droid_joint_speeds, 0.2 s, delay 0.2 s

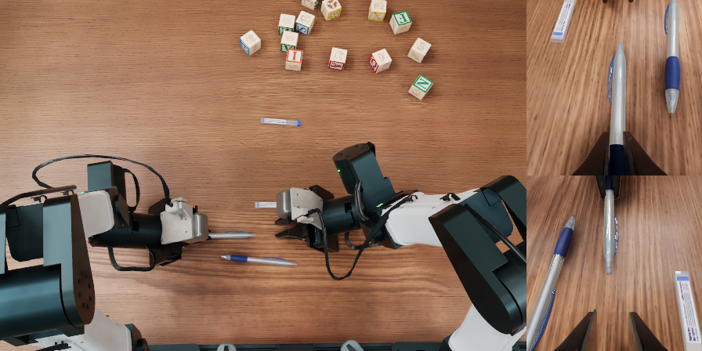R joints 29 107 34 14 -49 -46, 224 14 24, -7 82 -57, 100 2 -8, 22. L joints 8 102 33 -28 52 98, 215 151 16, 6 -80 -60, -100 -8 2, 11. Camera 30 54 898, 32 -1 -95, -1 -100 0

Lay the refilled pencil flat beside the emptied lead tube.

[-0.54, -0.04, 0.14, -0.85, -0.18, -0.80, 0.76, -0.21, 0.02, 0.01, 0.51, 0.21, -0.66, 0.90]
